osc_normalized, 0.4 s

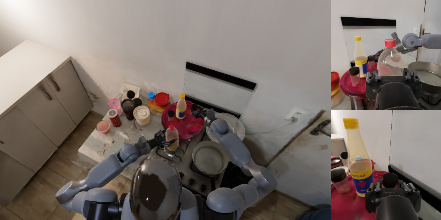R 698 -189 265, 80 40 -44, 44 -90 -1, 46. L 444 -47 345, 55 -79 -27, -82 -57 0, 69. Camera -125 -38 1422, 57 3 -82, 3 -100 -2

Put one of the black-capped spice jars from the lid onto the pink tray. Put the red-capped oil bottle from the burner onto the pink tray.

[0.002, 0.009, -0.010, -0.004, -0.002, 0.000, 0.88, 0.000, 0.000, 0.000, 0.000, 0.000, 0.000, 0.45]
